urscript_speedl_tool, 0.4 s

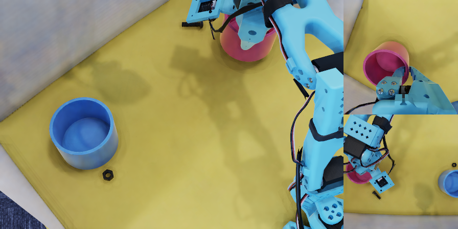R 106 457 360, -2 99 12, -25 11 -96, 6. Camera 526, 0 89 45, 100 0 0

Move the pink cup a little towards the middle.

speedl(in_tool([0.028, 0.152, -0.024, -0.17, 0.06, -0.08]), a=5)
rq_move(255)
